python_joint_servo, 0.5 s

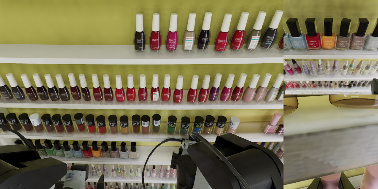R joints 20 145 50 84 32 6, 487 -166 -73, 96 -21 -16, -21 -98 -1, 17. L joints -22 129 17 89 -20 -9, 357 170 -70, 93 0 -38, 0 -100 0, 97. Camera 66 -16 503, 77 3 -63, 2 -100 -1
right.servo_j([0.347, 2.537, 0.870, 1.472, 0.556, 0.109])
right.gripper.move(0.017)
left.servo_j([-0.381, 2.251, 0.289, 1.551, -0.350, -0.149])
left.gripper.move(0.097)

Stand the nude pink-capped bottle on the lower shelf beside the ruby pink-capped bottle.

right.servo_j([0.404, 2.402, 0.676, 1.542, 0.604, 0.119])
right.gripper.move(0.032)
left.gripper.move(0.098)
